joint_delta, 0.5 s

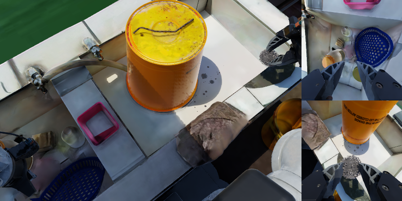R joints -161 -35 165 -102 16 10 80, 226 -514 110, 32 29 -90, 81 -58 10, 39. L joints -56 -43 68 -122 -61 44 -28, 369 239 109, 19 4 -98, -97 -17 -19, 31. Camera 118 30 725, 32 -23 -92, -60 -80 0

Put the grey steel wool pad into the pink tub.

R542554483290504615487461 L500500500500500500500501
